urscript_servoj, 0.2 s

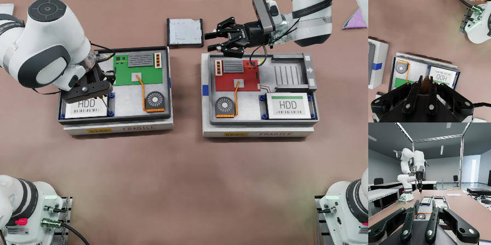R joints -4 21 30 -123 93 108 -141, 446 -56 301, -17 98 -5, 99 17 -1, 39. L joints -44 -25 4 -151 1 126 123, 302 281 246, -1 1 -100, -29 96 1, 24. Camera -95 19 1042, 35 0 -94, 0 -100 0
servoj([-0.0783, 0.3667, 0.5175, -2.1431, 1.6266, 1.8783, -2.4693]) # right
rq_move(141) # right
servoj([-0.7719, -0.4342, 0.0779, -2.6315, 0.0188, 2.1931, 2.1501]) # left
rq_move(186) # left

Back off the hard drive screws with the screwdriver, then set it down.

rq_move(139) # right
servoj([-0.7732, -0.3990, 0.0766, -2.6700, 0.0192, 2.2452, 2.1469]) # left
rq_move(255) # left
